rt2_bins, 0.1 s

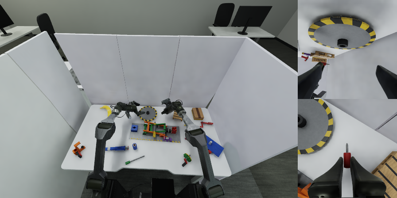R 566 -96 78, 39 24 -89, 55 -83 2, 12. L 572 128 97, 41 -71 -57, 86 51 -2, 99. Camera -95 19 944, 68 4 -73, 5 -100 0

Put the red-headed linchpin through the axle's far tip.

0 116 141 136 130 125 130 255 128 128 128 128 128 128 0
